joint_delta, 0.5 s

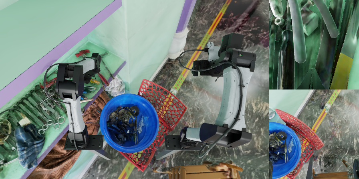R joints -13 76 99 -84 -6 -11, 273 -325 306, 47 0 -88, -1 -100 -1, 98. L joints -5 121 81 -47 -44 -83, 403 357 35, 10 68 -72, 98 -18 -3, 0. Camera -146 6 868, 49 -1 -87, 0 -100 1

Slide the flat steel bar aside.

L512505483518484522501
